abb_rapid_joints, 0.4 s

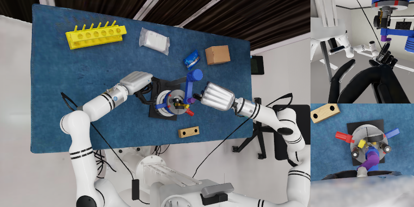R joints 50 -86 80 -94 92 43 134, 424 -9 263, 0 1 -100, 24 97 1, 16, tips -10 100 114, -28 114 143, -26 72 85, -38 80 64, -56 81 57. L joints -30 -94 -98 -46 -126 72 207, 416 180 258, -54 -84 0, 84 -54 -2, 28, tips 24 95 112, 48 124 136, 41 79 83, 54 82 67, 68 86 54. Camera 345 507 967, 6 -42 -91, -1 -91 42
T_ROB_R: MoveAbsJ [50.2,-86.1,80.1,-93.6,92.1,43.2,134.3], vmax, fine, tool0;
T_ROB_R: g_MoveTo 15.8;
T_ROB_R: Set_thumb [-9.6,99.5,113.6];
T_ROB_R: Set_index [-28.2,113.6,143.4];
T_ROB_R: Set_middle [-25.9,71.6,85.4];
T_ROB_R: Set_ring [-37.6,79.9,64.4];
T_ROB_R: Set_little [-55.7,81.0,57.0];
T_ROB_L: MoveAbsJ [-29.9,-94.1,-98.3,-46.2,-126.4,71.7,207.1], vmax, fine, tool0;
T_ROB_L: g_MoveTo 27.8;
T_ROB_L: Set_thumb [23.6,95.5,112.0];
T_ROB_L: Set_index [47.9,124.1,136.4];
T_ROB_L: Set_middle [40.6,79.3,83.0];
T_ROB_L: Set_ring [53.7,82.0,66.9];
T_ROB_L: Set_little [68.0,85.6,54.1];

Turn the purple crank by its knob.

T_ROB_R: MoveAbsJ [46.7,-85.9,80.5,-102.9,85.6,43.5,142.8], vmax, fine, tool0;
T_ROB_R: g_MoveTo 0.0;
T_ROB_R: Set_thumb [-9.6,99.4,113.8];
T_ROB_R: Set_index [-28.2,113.5,143.3];
T_ROB_L: g_MoveTo 34.4;
T_ROB_L: Set_thumb [23.5,95.6,111.7];
T_ROB_L: Set_index [47.8,123.5,136.2];
